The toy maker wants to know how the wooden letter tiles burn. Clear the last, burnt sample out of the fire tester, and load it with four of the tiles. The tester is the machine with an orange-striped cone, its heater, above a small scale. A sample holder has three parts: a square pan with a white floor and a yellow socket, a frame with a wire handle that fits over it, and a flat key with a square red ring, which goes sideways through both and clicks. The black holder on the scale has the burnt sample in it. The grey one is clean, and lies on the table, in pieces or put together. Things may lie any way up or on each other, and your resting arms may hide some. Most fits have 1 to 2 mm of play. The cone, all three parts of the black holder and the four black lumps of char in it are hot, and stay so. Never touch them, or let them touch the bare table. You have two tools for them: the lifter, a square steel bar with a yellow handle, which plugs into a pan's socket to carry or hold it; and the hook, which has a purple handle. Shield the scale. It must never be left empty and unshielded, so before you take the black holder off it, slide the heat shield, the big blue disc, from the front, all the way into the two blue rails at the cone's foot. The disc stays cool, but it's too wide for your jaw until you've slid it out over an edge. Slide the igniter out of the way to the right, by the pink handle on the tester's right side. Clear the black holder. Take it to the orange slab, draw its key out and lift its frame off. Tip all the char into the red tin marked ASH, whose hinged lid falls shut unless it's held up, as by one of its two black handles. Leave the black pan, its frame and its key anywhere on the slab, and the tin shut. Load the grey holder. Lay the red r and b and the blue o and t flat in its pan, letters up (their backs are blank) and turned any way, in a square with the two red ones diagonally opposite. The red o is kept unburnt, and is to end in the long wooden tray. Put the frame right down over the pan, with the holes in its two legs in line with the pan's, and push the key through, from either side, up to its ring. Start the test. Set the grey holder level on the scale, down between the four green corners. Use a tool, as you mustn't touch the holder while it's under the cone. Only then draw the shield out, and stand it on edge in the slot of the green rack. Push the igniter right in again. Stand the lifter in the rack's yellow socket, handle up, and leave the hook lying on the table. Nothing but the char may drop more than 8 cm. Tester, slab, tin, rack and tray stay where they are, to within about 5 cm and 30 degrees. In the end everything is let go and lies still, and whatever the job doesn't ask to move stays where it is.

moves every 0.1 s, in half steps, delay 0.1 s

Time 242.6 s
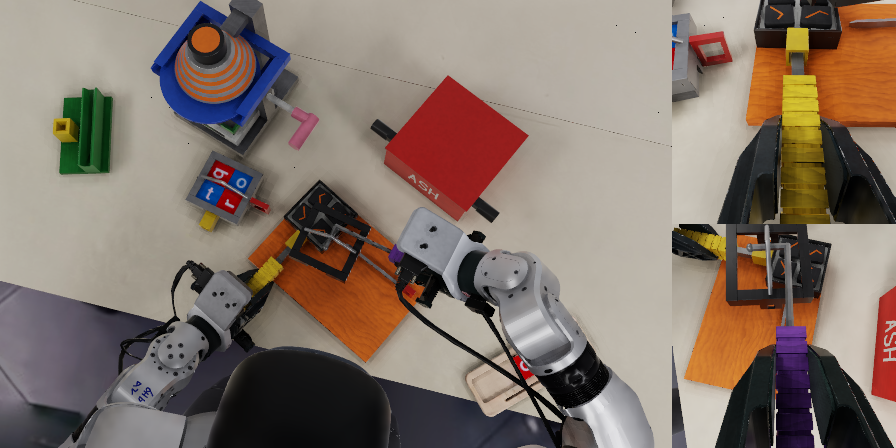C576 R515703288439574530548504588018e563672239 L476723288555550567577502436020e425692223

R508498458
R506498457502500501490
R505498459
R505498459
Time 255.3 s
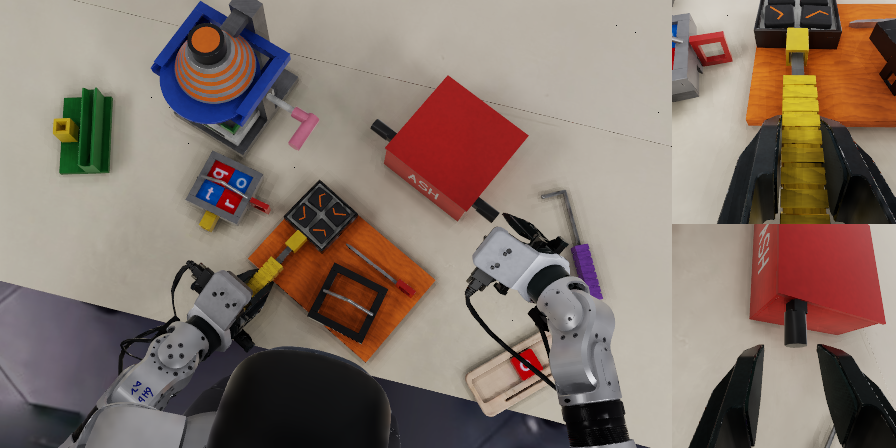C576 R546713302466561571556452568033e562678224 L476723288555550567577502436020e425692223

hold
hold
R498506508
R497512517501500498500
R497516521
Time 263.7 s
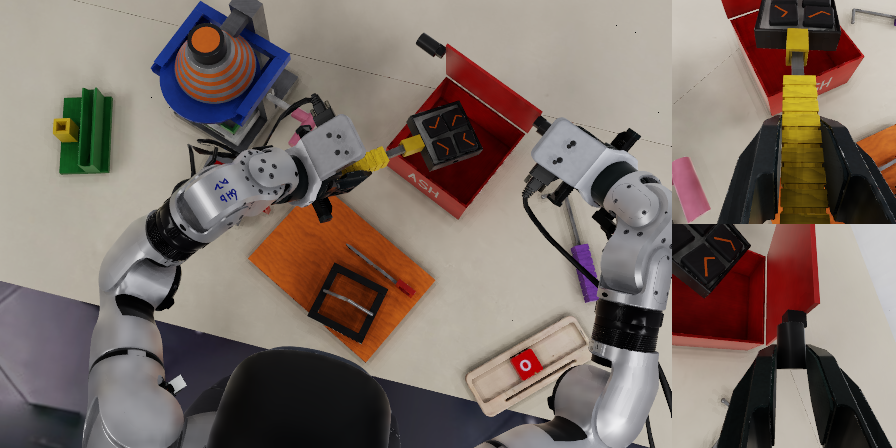C576 R558689324467561572555451568017e560669248 L508696317570563535543502410020e446679281

L512488519501494503490
L514486520501494503490
L509488517e507478511
L501488514e499480509
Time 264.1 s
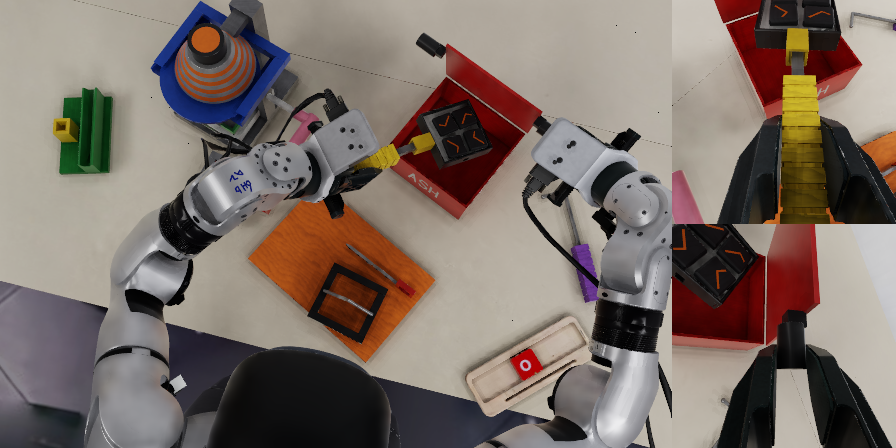C576 R558689324467561572555451568017e560669248 L511696318568564534544501410020e449677282

L502488508
L506486506
L503484511
L503484511
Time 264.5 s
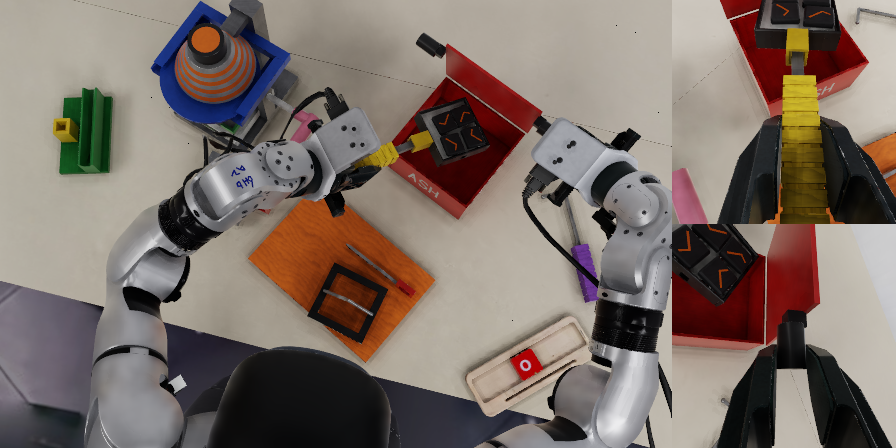C576 R558689324467561572555451568017e560669248 L511696318567565535545502410020e448676283

L502488508
L501492505
L500494504
L501496503
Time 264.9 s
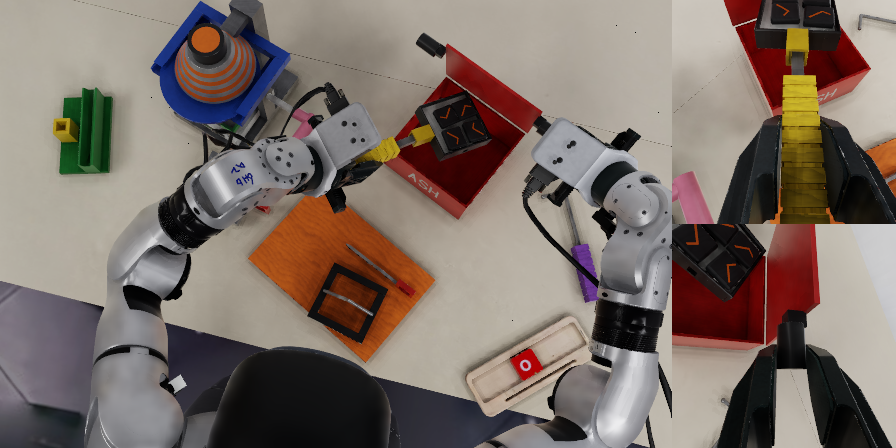C576 R558689324467561572555451568017e560669248 L511695319568564536545502411020e449675283

hold
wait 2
L498500499515504506490
L497498501529508515490
L498500499540510519490
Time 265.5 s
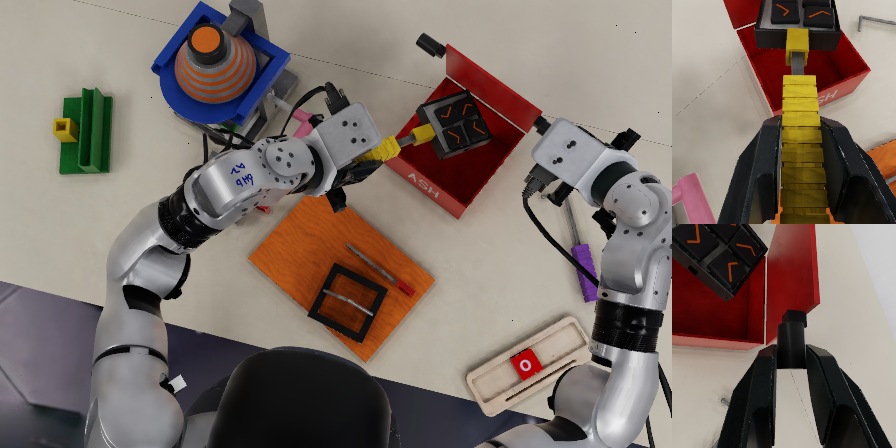C576 R558689324467561572555451568017e560669248 L511694319568564537544506410020e448675283

L495504501542508523490
L497500501543510521490
L495502501543508521490
L495500504544508519490
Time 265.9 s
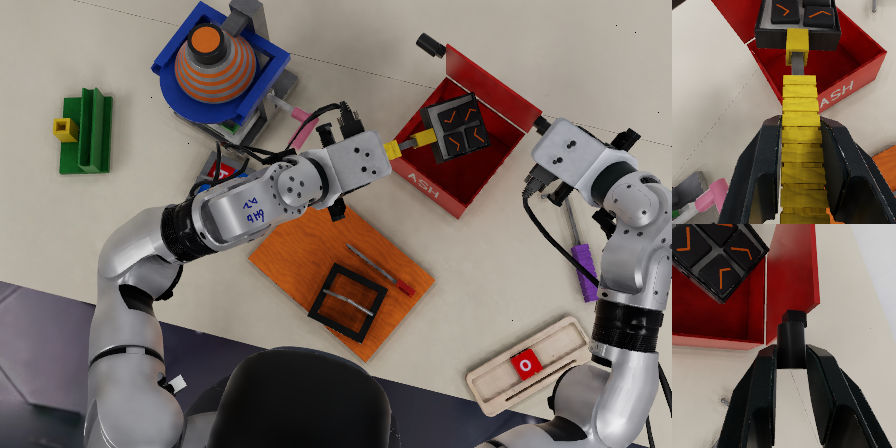C576 R558689324467561572555451568017e560669248 L511694318563561548536532412020e447674283

L498498503544508519490
L495502504543508521490
L497500505543508521490
L497498505546508520490
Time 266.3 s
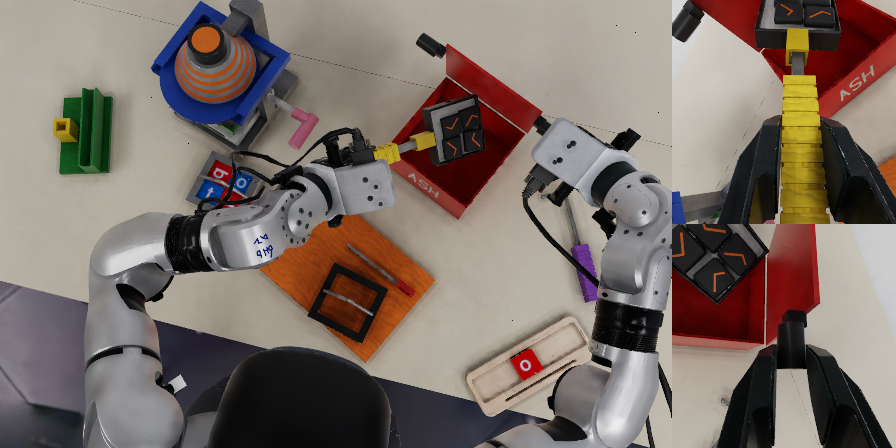C576 R558689324467561572555451568017e560669248 L511694318560555559525556421020e446674283

L499498506546508520490
L496496507546508520490
L496496507547508518490
L496496507545508517490
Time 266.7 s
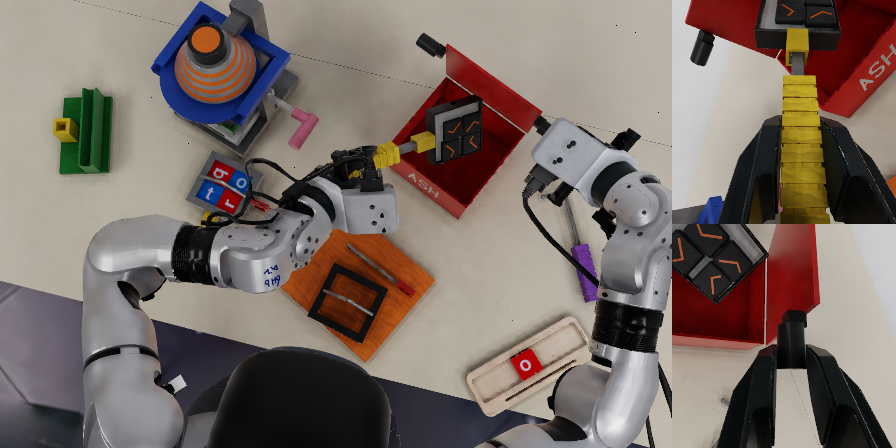C576 R558689324467561572555451568017e560669248 L510695319558546568513577437020e445672284

L499494506545508517490
L498492508547508518490
L496494507547508518490
L494494506546508520490
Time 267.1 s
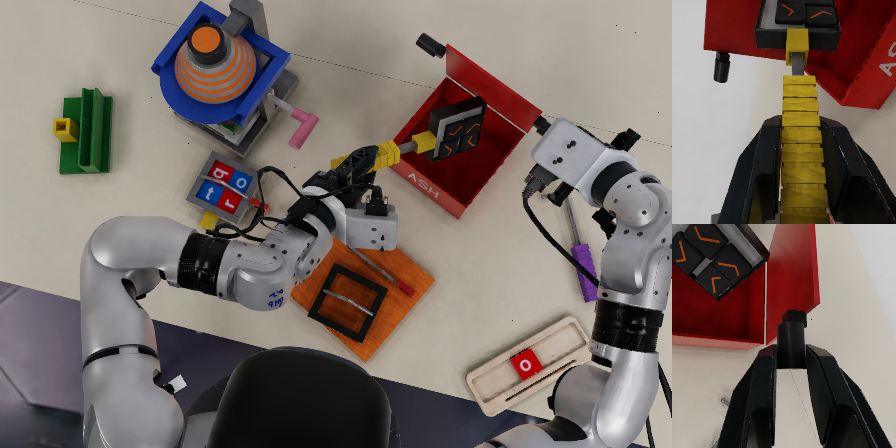C576 R558689324467561572555451568017e560669248 L511695319558534574500591458020e446671284

L494494506547508518490
L494492506547506518490
L495494509547506518490
L496492507547508518490
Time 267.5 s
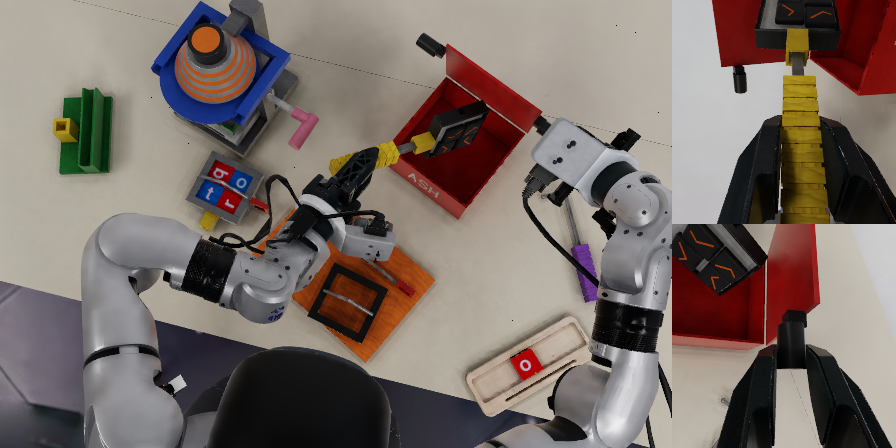C576 R558689324467562572555451568017e560669248 L510695319559522577488597481020e447670285

L496492507547508518490
L495492504549508519490
L497492505549508519490
L495490504549508519490
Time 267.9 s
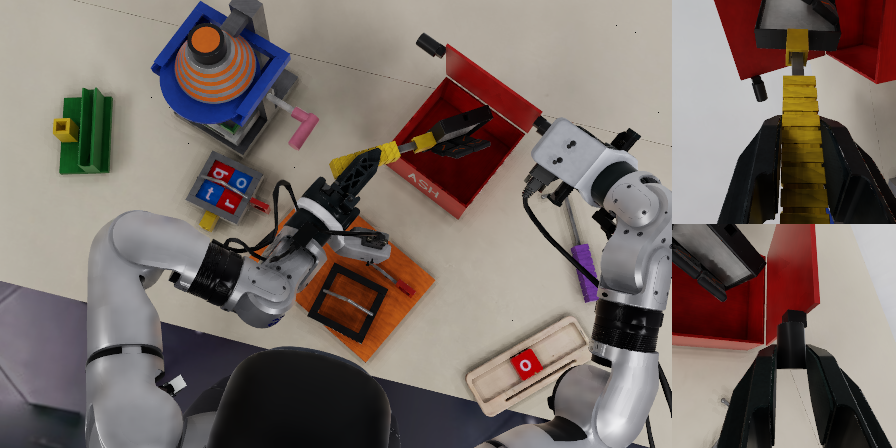C576 R558689324467562572555451568017e560669248 L511695319562510578476597507020e449670285

L495492504547508518490
L496492502534506513490
L496492502520502505490
L497492501511500502490
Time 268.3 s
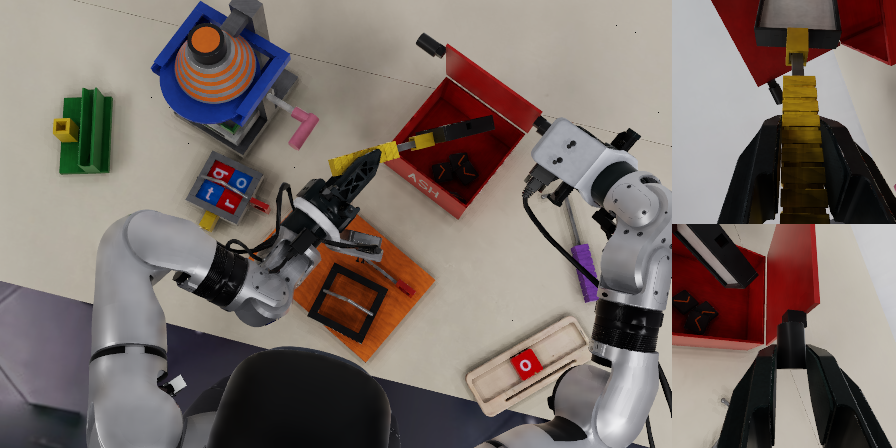C576 R558689324467562572555451568017e560669248 L510695320566500575468591527020e450670285

L497492501507500500490
L497494501507500500490
L497494501505500499490
L497496501
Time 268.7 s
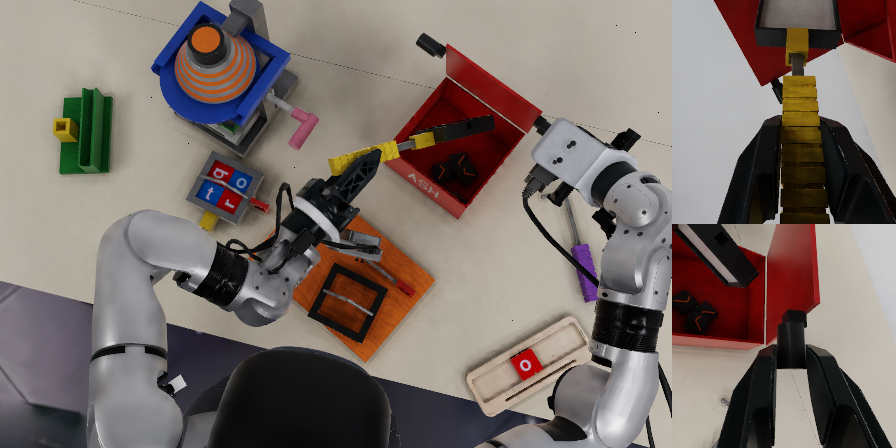C576 R558689324467562572555451568017e560669248 L510694320566498575468590530020e450670285

hold
hold
hold
hold
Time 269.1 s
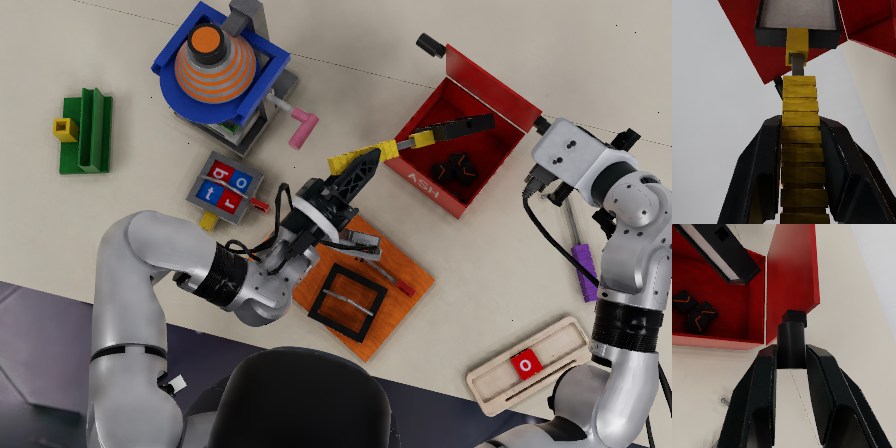C576 R558689324467562572555451568017e560669248 L510694320566497575469590531020e450670285

L499500502485496494490
L499502502470492487490
L500506500459490483490
L501508498456490481490
L501506498454492480490
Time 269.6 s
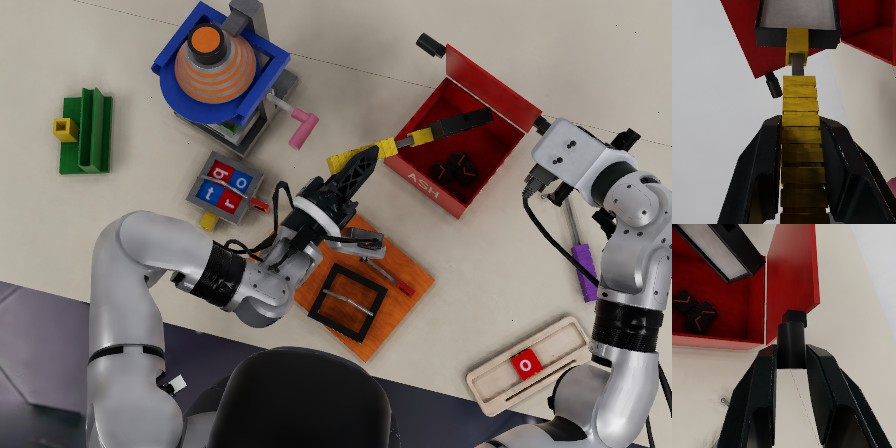C576 R558689324467562572555451568017e560669248 L510693320562504578474595516020e449670285

L501504498454492480490
L504504498454492480490
L506504494455492478490
L505504496455492478490
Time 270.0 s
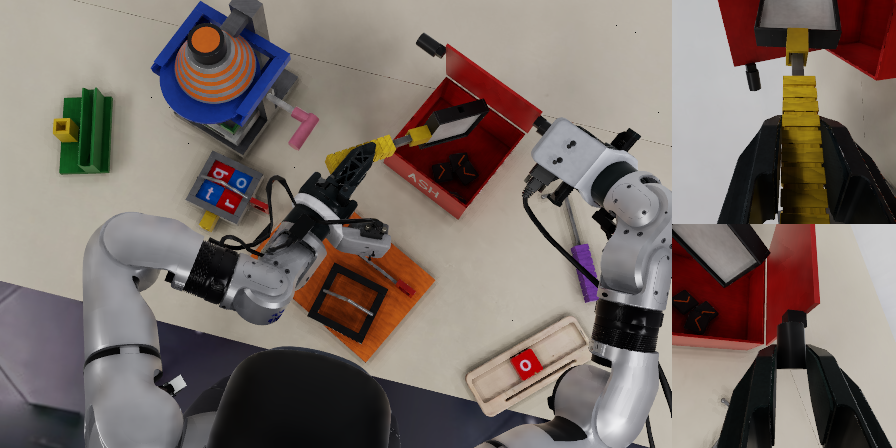C576 R558689324467562572555451568017e560669248 L509694321558517580485598490020e447670285

L506502494455492478490
L506500494457492479490
L507500492455492478490
L507500492455494478490
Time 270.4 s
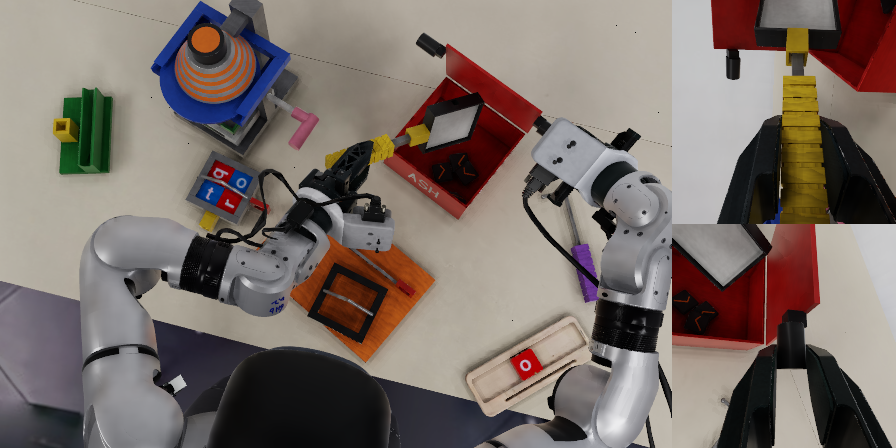C576 R558689324467562572555451568017e560669248 L509695321555530578497594465020e445671284

L507500492455494478490
L508500491456494476490
L506498494456492476490
L507498492456494476490
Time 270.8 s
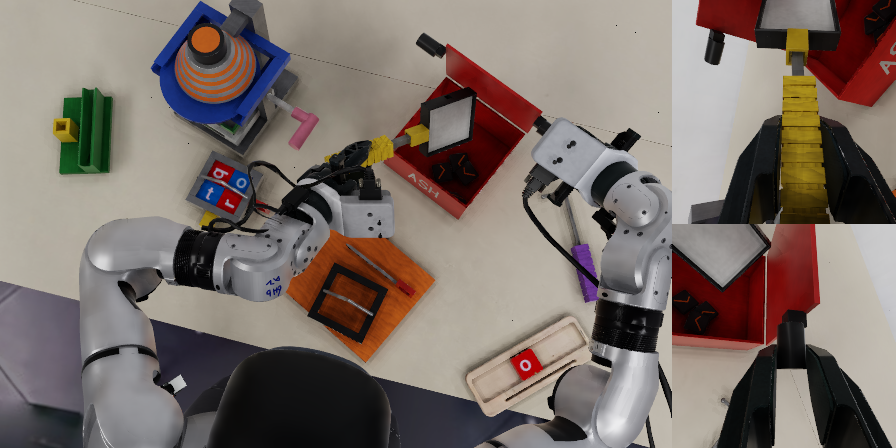C576 R558689324467562572555451568017e560669248 L509695320555542572511582443020e445672283

L507498492456494476490
L508498491455494478490
L510496492456494476490
L502498489456494476490
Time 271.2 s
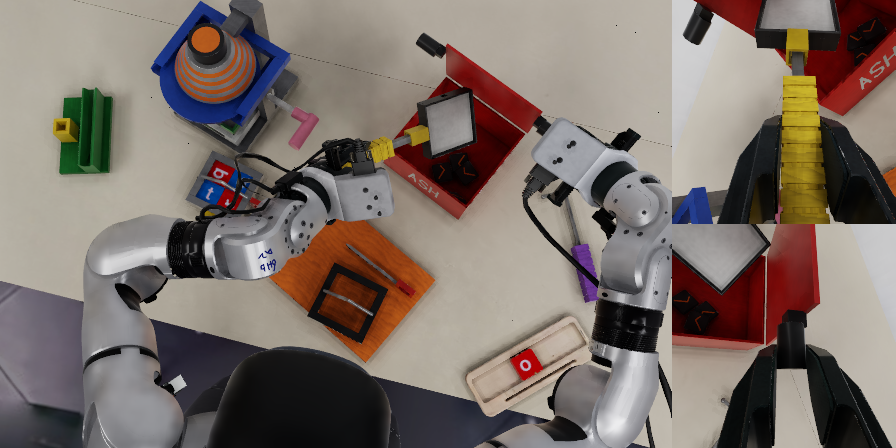C576 R558689324467562572555451568017e560669248 L509695320557553563524563426020e444674283

L497498485457494475490
L480500474459498471490
L464500467462500466490
L454498456466504464490
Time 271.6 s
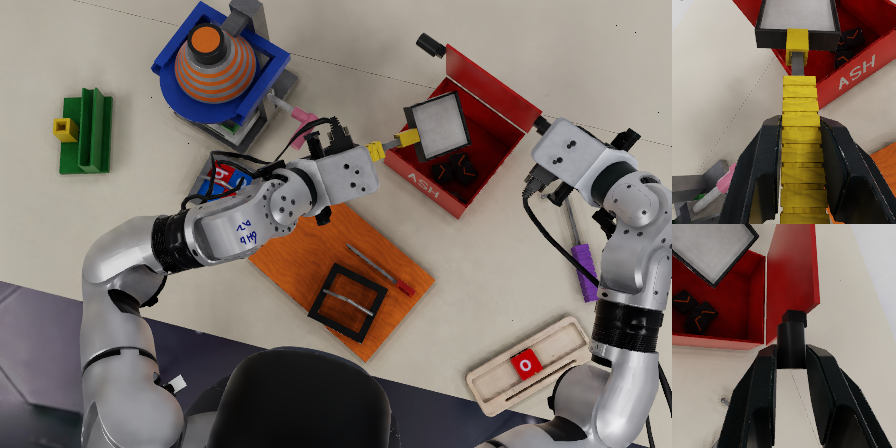C576 R558689324467562572555451568017e560669248 L504697319560560554536540416020e441676281

L458488452469506458490
L458490450474506461490
L459494448478504462490
L479488460488506472490
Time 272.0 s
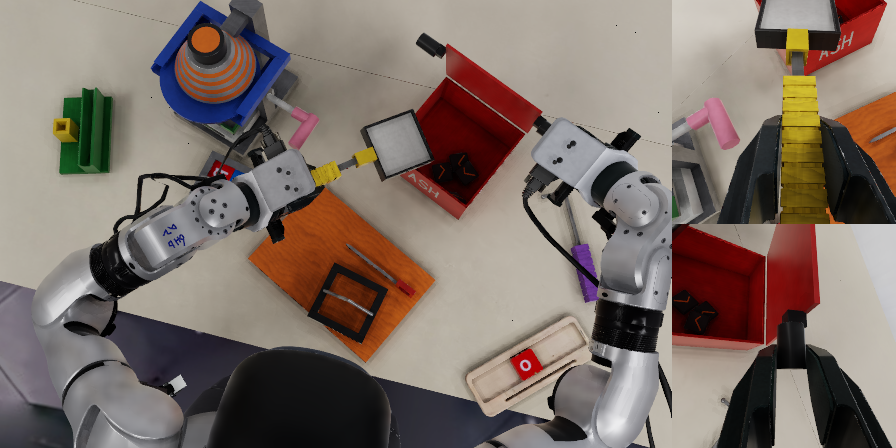C576 R558689324467562572555451568017e560669248 L492700313568558545544516412020e428680271

L481492461495502476490
L473502456498500480490
L477508461496500486490
L481500466502500485490
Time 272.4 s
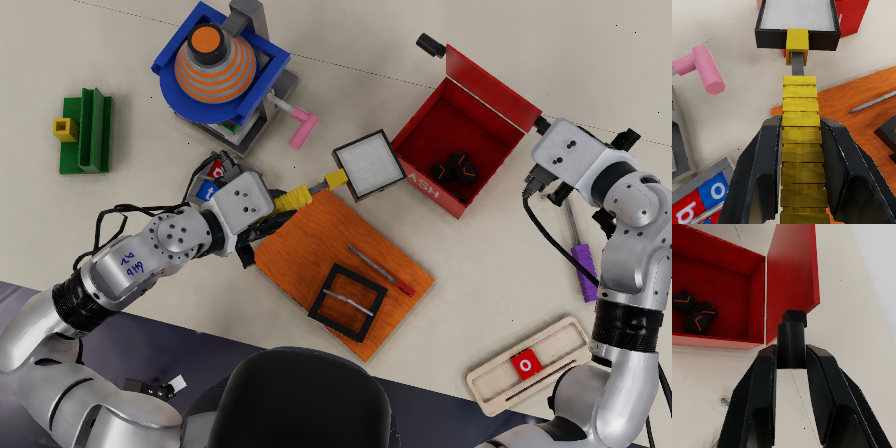C576 R558689324467562572555451568017e560669248 L484704306572554544549506413020e420682260

L475508460503496483490
L475510464502496489490
L484504465506494490490
L483512458506488490490
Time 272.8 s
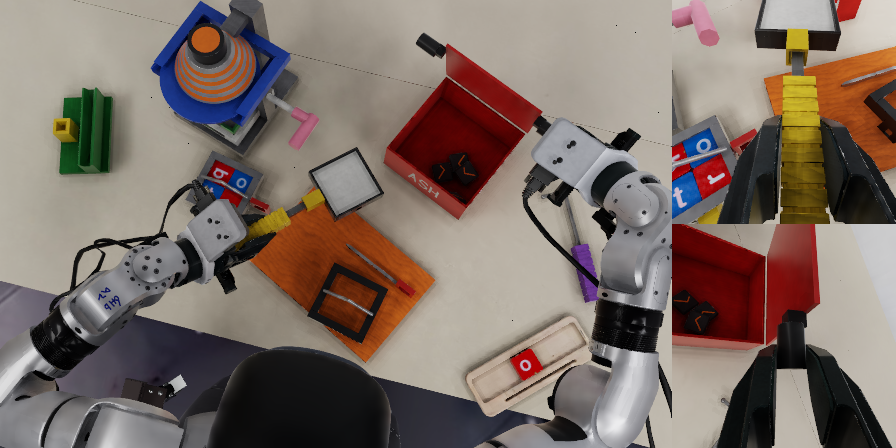C576 R558689324467562572555451568017e560669248 L478708301572551547553503416020e415682248

L482530443502478489490
L496518451506478490490
L504508461507482492490
L509512466503486495490
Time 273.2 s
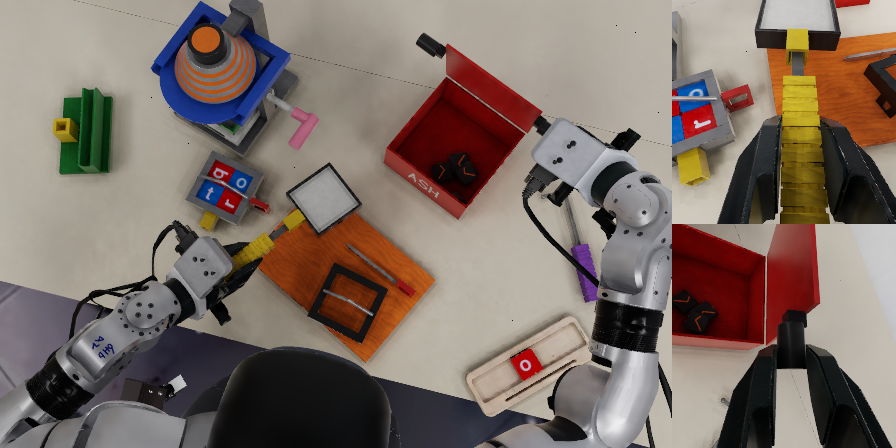C576 R558689324467562572555451568017e560669248 L473714293565549558566503425020e414683236

L512512468501488494490
L514514469500490493490
L515510471500494493490
L515502479498498492490
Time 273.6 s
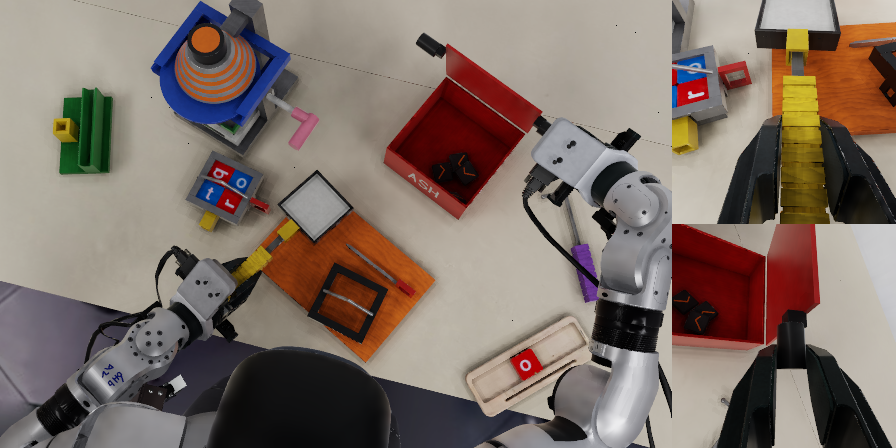C576 R558689324467562572555451568017e560669248 L473717290558548565573505431020e416685229

L515504483497498494490
L515508483497498494490
L516512481497498494490
L517512482497496494490
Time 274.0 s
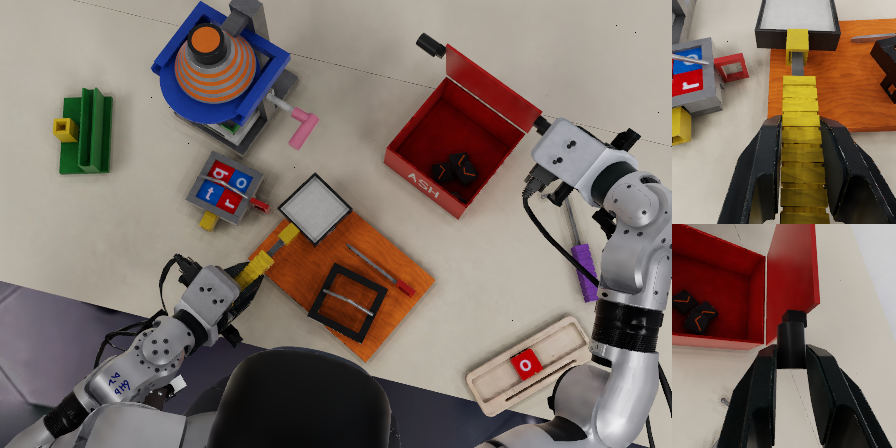C576 R558689324467562572555451568017e560669248 L473719289556548568575505434020e417686228

L518508481495498492490
L516504481495500492490
L514498485498502492490
L513496487498502492490
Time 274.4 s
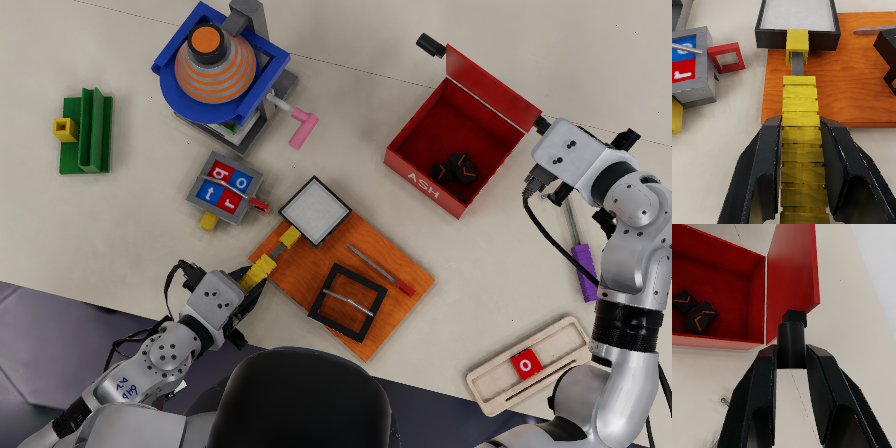C576 R558689324467562572555451568017e560669248 L474721289554548569577505436020e418687227

L514496485498502492490e496494500
L514494485495504492490
L513496487495504492490
L510496492497502494490
